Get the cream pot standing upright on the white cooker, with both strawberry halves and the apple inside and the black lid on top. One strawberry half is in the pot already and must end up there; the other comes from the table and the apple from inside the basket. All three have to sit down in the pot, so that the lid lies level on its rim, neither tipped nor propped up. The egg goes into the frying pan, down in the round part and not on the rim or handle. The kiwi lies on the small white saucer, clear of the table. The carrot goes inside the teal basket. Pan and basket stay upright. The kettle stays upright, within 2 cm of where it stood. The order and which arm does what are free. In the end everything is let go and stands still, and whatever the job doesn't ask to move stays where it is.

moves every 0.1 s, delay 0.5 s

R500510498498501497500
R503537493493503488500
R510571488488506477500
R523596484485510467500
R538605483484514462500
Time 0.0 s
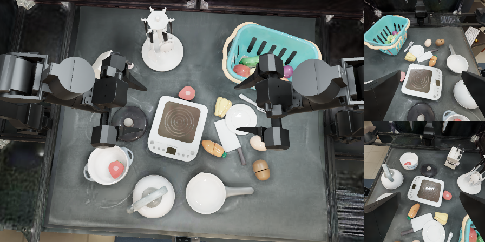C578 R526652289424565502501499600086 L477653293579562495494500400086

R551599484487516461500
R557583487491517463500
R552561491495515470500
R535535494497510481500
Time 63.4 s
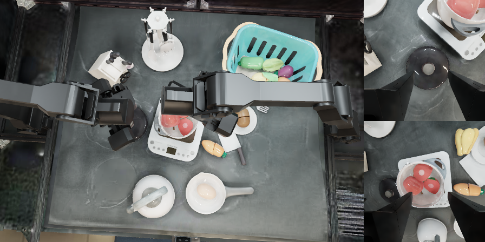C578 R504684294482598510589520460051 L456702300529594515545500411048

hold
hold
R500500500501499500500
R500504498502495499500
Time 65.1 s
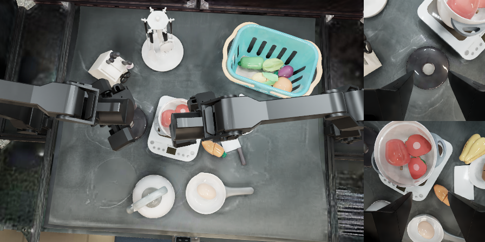C578 R509698283486599509595511530051 L456702300529594515545500411048

R512519493503479497500
R511516494502482498500
R509511496502487498500
R505506498501492499500
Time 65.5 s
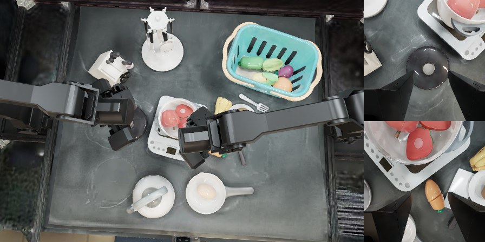C578 R515708278488599508575504566051 L456702300529594515545500411048

R502502499500497500500
hold
hold
hold
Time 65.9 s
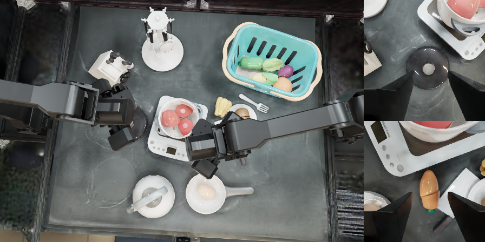C578 R520714276489599508556499583051 L456702300529594515545500411048

hold
R500508500500500498500
R499523501501500495500
R500528500501500494500
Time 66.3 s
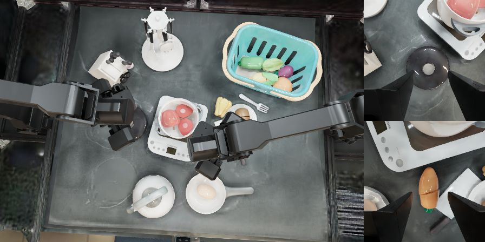C578 R520715276489599508554499584051 L456702300529594515545500411048

R501517500501500496500
R500505500
hold
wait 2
R500500500500500500475
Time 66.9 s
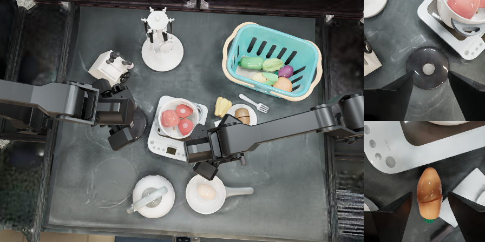C578 R521723276495599509554495584051 L456702300529594515545500411048

R500500499500500500475
R500500500500500500486
R500499500500500500495
R500499500500500500495
R500500500500500500495
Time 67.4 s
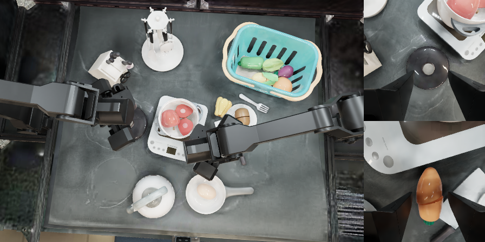C578 R521723276495599509554495584040 L456702300529594515545500411048

R501478500500500500505
R502456501
R507448514500506500500
R513455528500513500500
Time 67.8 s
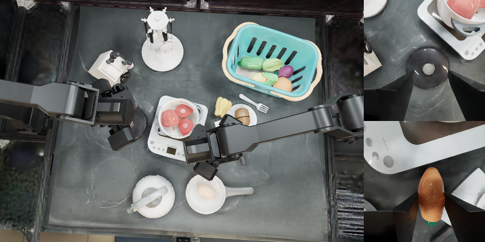C578 R521723276495599509554495584032 L456702300529594515545500411048

R514459535500516500500
R514459534500516500500
R514459533500515500500
R514457533499516500500
R511466526500513503500
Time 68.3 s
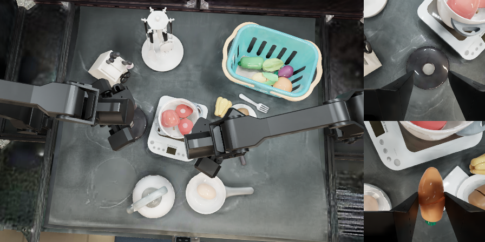C578 R523705281496599510560494580032 L456702300529594515545500411048

R509474520500509506500
R506480516501507507500
R506479517501508508500
R504487510500505505500
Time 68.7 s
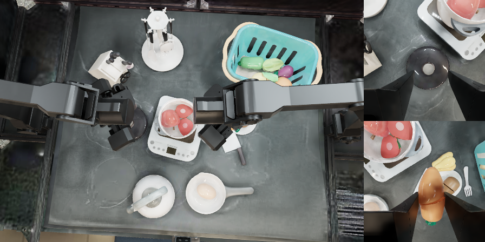C578 R527689295499599510576494565032 L456702300529594515545500411048

R501495503
hold
hold
R501501506500503501500
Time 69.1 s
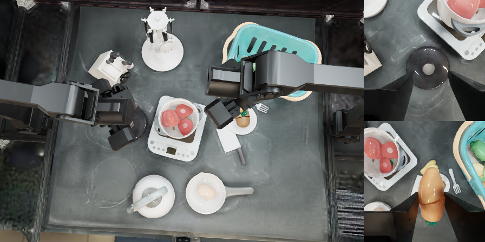C578 R530679302491599512584501555032 L456702300529594515545500411048

R502505522500513503500
R506510543500525507500
R512514558499534510500
R519516566500539512500
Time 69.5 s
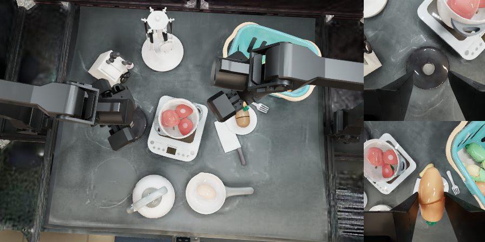C578 R530678303489599512585503553032 L456702300529594515545500411048

R525516566500540513500
R529515559501537512500
R527512546501529510500
R519508528501518506500
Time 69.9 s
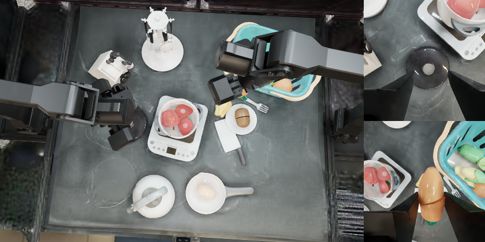C578 R532681318485598515596511527032 L456702300529594515545500411048

R508503510500507503500
R502501501
hold
hold
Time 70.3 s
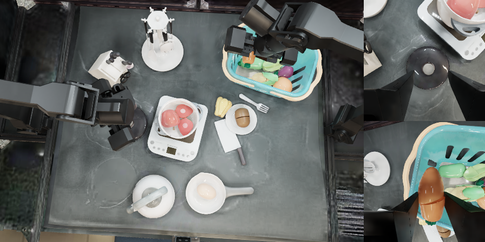C578 R542687342480594526594526477032 L456702300529594515545500411048

hold
hold
R499507501
R497526503
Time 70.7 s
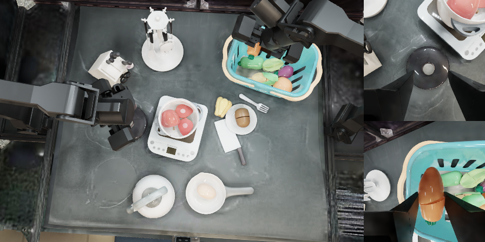C578 R544688345479594527591529471032 L456702300529594515545500411048

R496547503
R499559501
R502555499
R503538498
R502517498
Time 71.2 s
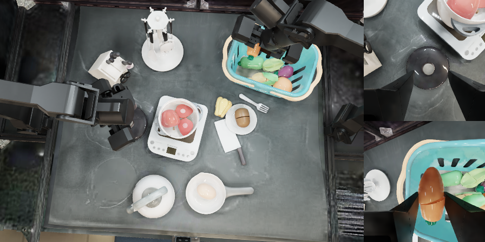C578 R544692345479594527591529471032 L456702300529594515545500411048

R500504499
hold
hold
hold
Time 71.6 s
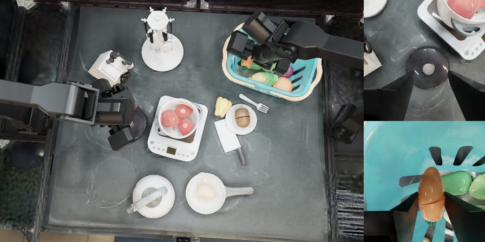C578 R545712345479594527591529471032 L456702300529594515545500411048

R500500500500500500519
R500498500500500500519
R501480500500500500512
R502461501
R506455487500494500500
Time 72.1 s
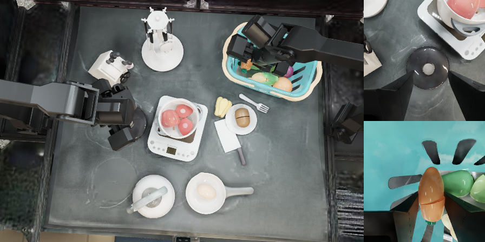C578 R545713345479594527591529471032 L456702300529594515545500411048

R510459473501487500500
R511461465500484500500
R511460466500484500500
R512460466500484500500
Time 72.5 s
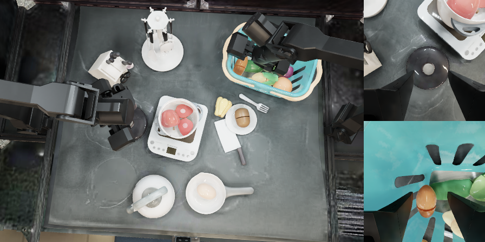C578 R545706345479594527591529471049 L456702300529594515545500411048

R512460466501485500500
R511461466500484500500
R511460466500484500500
R512460467500485500500
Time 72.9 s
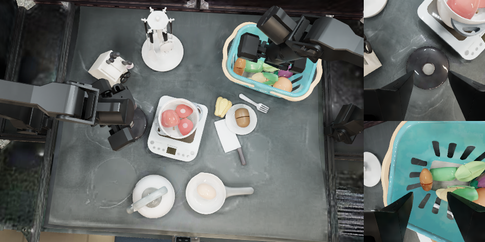C578 R549689334474594523595529489049 L456702300529594515545500411048

R512460465500484500500
R509468473502488504500
R506476480503490507500
R504480484503492509500
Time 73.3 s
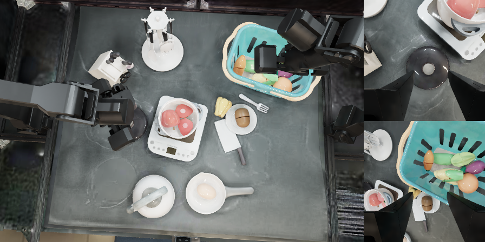C578 R553673320470594516595529510049 L456702300529594515545500411048

R504480484503492509500
R503487490502495506500
R501496496
hold
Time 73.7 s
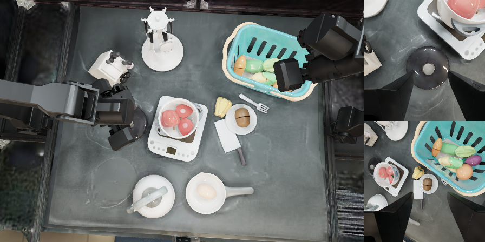C578 R557659309463592512590533528049 L456702300529594515545500411048

hold
hold
hold
L500504500498495503500
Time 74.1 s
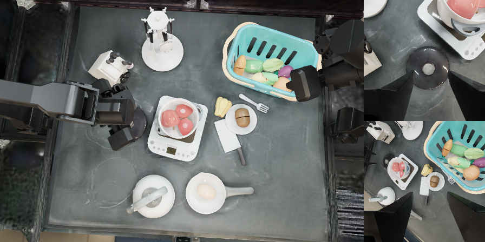C578 R558654305455588512585539535049 L456702300529594515545500411048

L500507499497490505500
L499509500496487506500
L499509500496488506500
L500511500497493504500
L500514500499498502500
L500515500
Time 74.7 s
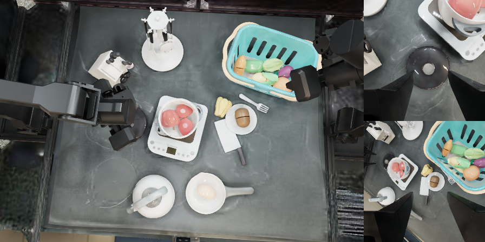C578 R558654304455588512585539535049 L456703300525596515551501414048

L500513500
L499512500
L500511500
L500509500
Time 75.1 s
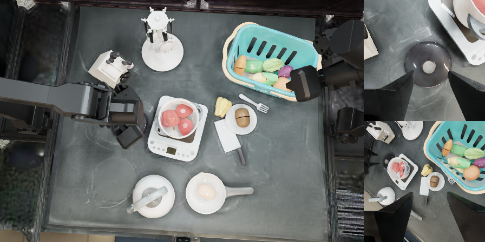C578 R558654304455588512585539535049 L455708300518597514560500420048

L499508500
L500508500
L499508500
L500507500
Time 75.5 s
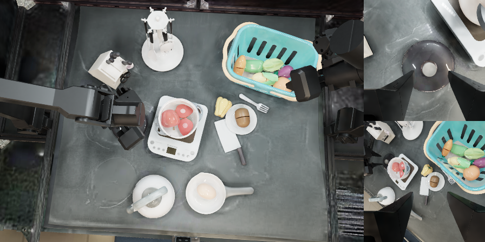C578 R558654304455588512585539535049 L455712299518597514560501420048

L499506501
L500506501
L499506500
L499506500
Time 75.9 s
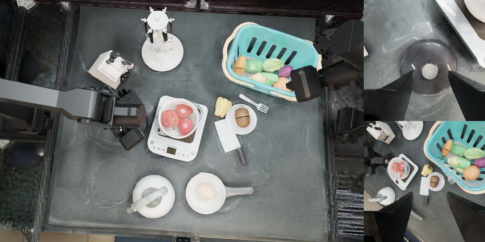C578 R558654304455588512585539535049 L455715299518597514560501420048

L499505500
L499505500
L500505500
L499505500
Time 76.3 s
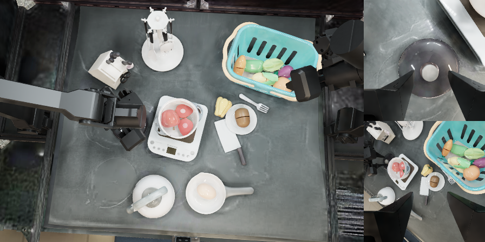C578 R558654304455588512585539535049 L456717299518597514560501420048

L500505500
L500506500
L499506501
L500503500
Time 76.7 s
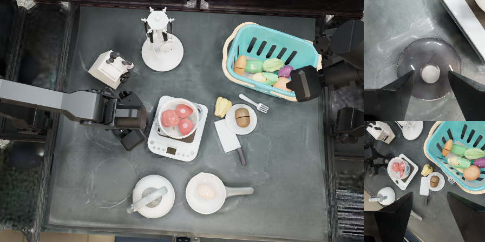C578 R558654304455588512585539535049 L455719299518597514560501420048

L499502501
hold
hold
hold
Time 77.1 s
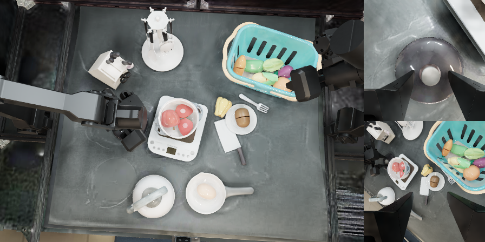C578 R558654304455588512585539535049 L455721299518597514560501420048

hold
L500501500500500500470
L499500500500500500470
L499500500500500500484
L500500500500500500495
L501499500500499500495
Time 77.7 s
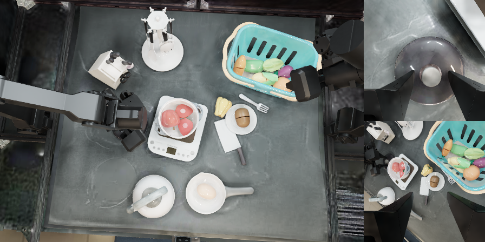C578 R558654304455588512585539535049 L455721300518597514559501420048

L501499499500500500495
L500481500500500499505
L499462501
L499452501
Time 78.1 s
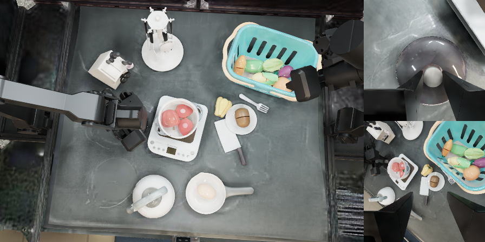C578 R558654304455588512585539535049 L455721300518597514560501420023

L500452501
L514454500
L528456500
L535457500
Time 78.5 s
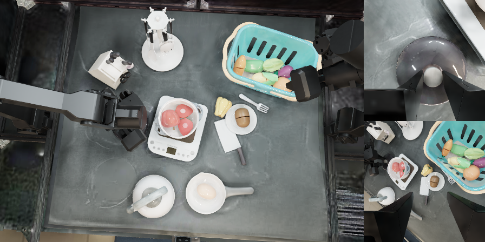C578 R558654304455588512585539535049 L456714300519597514560500420023

L535458500
L520475500
L506492500
hold
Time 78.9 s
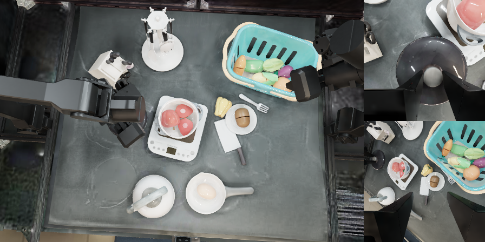C578 R558654304455588512585539535049 L461696300519597514560500420023

hold
hold
L507502500
L526507499
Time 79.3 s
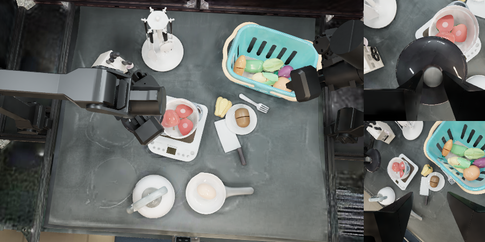C578 R558654304455588512585539535049 L470685300519597514560500420023

L547514499
L558521500
L553525501
L535519501
L515508501
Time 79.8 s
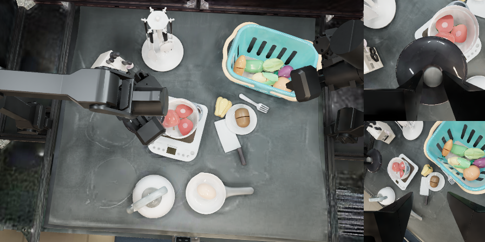C578 R558654304455588512585539535049 L474686300518597514560501420023

L503501500
hold
hold
hold
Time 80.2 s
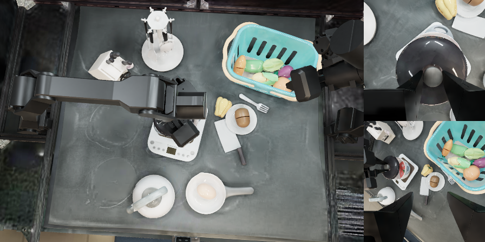C578 R558654304455588512585539535049 L493696300518597514560501420023

hold
L500502501
L500503501
L500505500
L500506500
L500505501
L499504501
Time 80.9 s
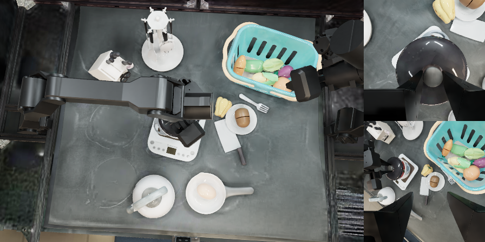C578 R558654304455588512585539535049 L494696300518597514560501420023

L499504501
L500504501
hold
hold
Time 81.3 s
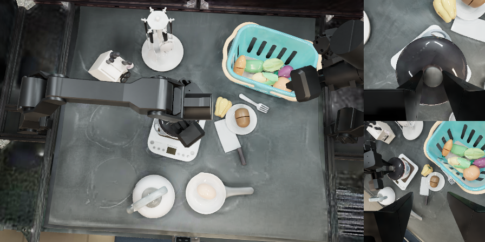C578 R558654304455588512585539535049 L494698300518597514560501420023

hold
hold
hold
L500501500500501500540
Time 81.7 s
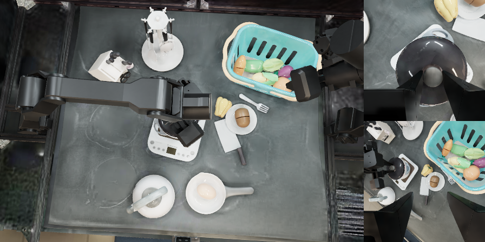C578 R558654304455588512585539535049 L494699300518597514560500420023

L500499501500500500540
L499498500500500500540
L500497499500500499528
L499489501500500500513
L499480502
L488470500500506499500
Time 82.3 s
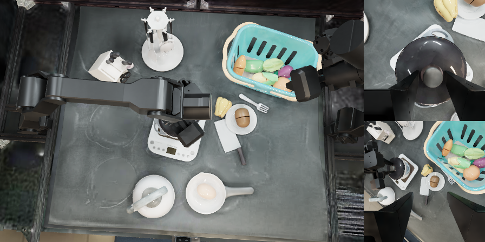C578 R558654304455588512585539535049 L494699300518597514559501419057

L474468498501512501500
L471466497501516500500
L469467497501516500500
L470466497500516498500
